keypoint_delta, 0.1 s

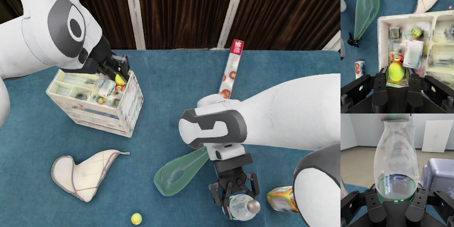R 197 753 7, 26 26 -93, -96 0 -27, 59. L -148 618 359, 31 95 -8, -92 32 24, 35. Camera 860, 0 93 37, 100 0 0

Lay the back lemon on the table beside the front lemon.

R502503495463499489540499510 L500500500504498499496501501
